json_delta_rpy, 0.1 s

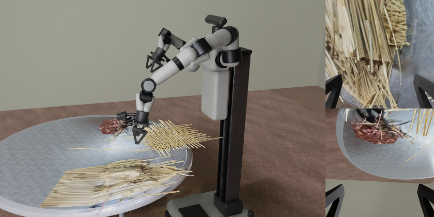R 280 -259 343, 56 -3 -83, 1 100 -2, 89. L 512 268 164, 21 -4 -98, -29 -96 -2, 88. Camera 910 1703 847, -32 -88 -34, -94 34 0

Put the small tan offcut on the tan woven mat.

{"left": {"position": {"x": 0.4, "y": -0.2, "z": -0.4}, "grip": 1.00}}
